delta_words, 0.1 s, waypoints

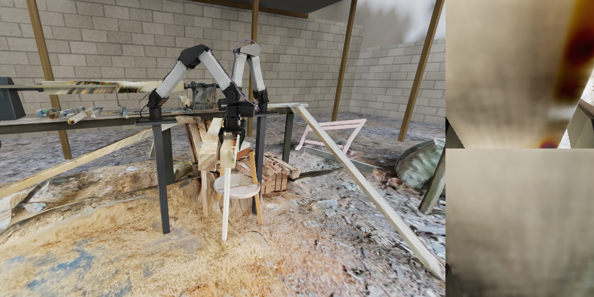R 69 324 1273, -1 99 12, 100 2 -10, 75. L 43 309 956, 0 100 6, 99 1 -10, 72. Camera 214, 0 31 95, 100 -1 0

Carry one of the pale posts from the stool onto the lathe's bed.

R right 2 away 1 tipaway 0 close 33 L up 1 tipaway 0 close 29
